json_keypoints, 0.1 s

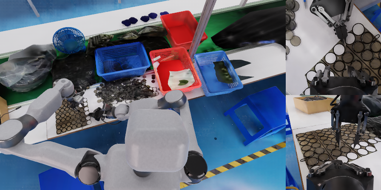R 375 387 7, 10 88 -46, 99 -11 0, 0. L 416 436 15, 0 -1 -100, -89 45 0, 41. Camera -81 3 1131, 49 0 -87, 1 -100 1
{"right": {"points": [363.1, 281.7, 62.6, 365.2, 388.5, 6.9, 385.1, 386.2, 6.8]}, "left": {"points": [416.3, 436.7, 135.5, 389.1, 449.3, 15.3, 443.6, 421.7, 15.6]}}

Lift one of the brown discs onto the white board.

{"right": {"points": [362.5, 281.0, 61.8, 364.4, 387.1, 5.0, 384.3, 384.8, 4.9]}, "left": {"points": [415.4, 437.2, 131.5, 388.5, 449.8, 11.4, 442.0, 422.8, 11.5]}}
